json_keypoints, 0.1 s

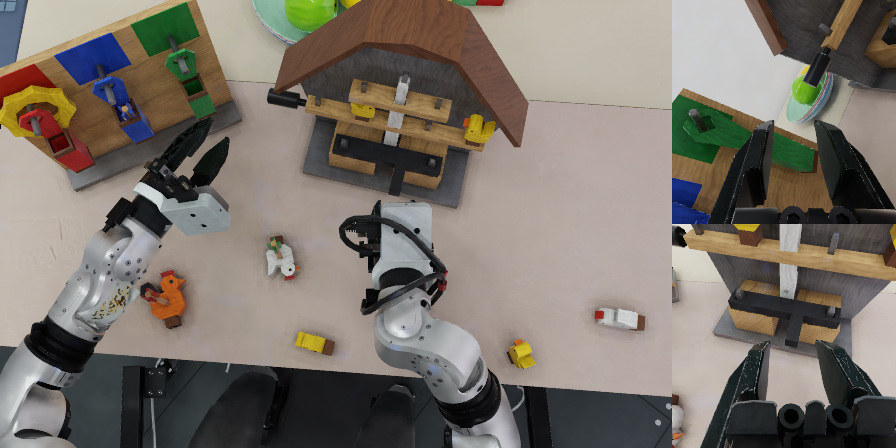R 338 -104 109, 88 6 -46, 8 -100 2, 34. L 398 108 144, 87 -49 -7, -30 -41 -86, 31. Camera 141 -49 820, 24 2 -97, 7 -100 0
{"right": {"points": [231.6, -110.9, 164.4, 335.6, -76.8, 108.2, 339.9, -130.9, 109.6]}, "left": {"points": [293.2, 166.4, 152.6, 389.9, 97.6, 121.7, 405.3, 118.3, 165.8]}}

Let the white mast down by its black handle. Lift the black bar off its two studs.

{"right": {"points": [238.9, -91.9, 149.9, 347.4, -73.4, 95.0, 343.3, -127.1, 95.4]}, "left": {"points": [309.9, 153.0, 154.8, 403.3, 84.8, 113.4, 418.8, 96.6, 162.1]}}
